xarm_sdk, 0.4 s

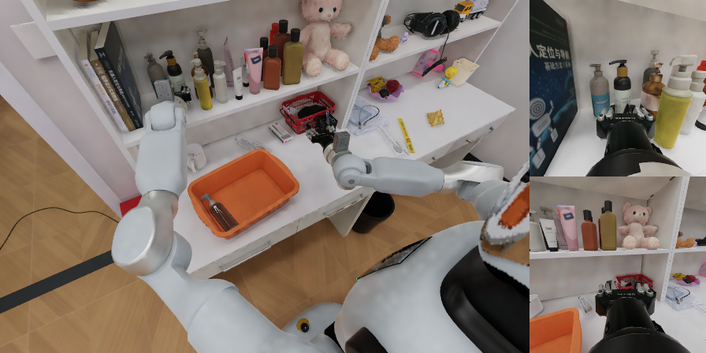R 611 -320 268, 92 -35 -17, -35 -94 0, 56. L 922 67 386, 88 -39 -26, -40 -92 1, 41. Camera 86 246 895, 51 -33 -79, -55 -84 0
right.set_servo_cartesian([610.6, -319.9, 268.0, 179.7, -80.2, -20.3])
right.set_gripper_position(470)
left.set_servo_cartesian([921.8, 67.5, 386.1, 178.8, -75.2, -22.6])
left.set_gripper_position(341)

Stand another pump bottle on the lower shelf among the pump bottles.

right.set_servo_cartesian([610.5, -319.9, 268.2, 179.8, -80.2, -20.5])
right.set_gripper_position(481)
left.set_servo_cartesian([921.8, 67.1, 385.1, 179.5, -75.1, -23.3])
left.set_gripper_position(474)
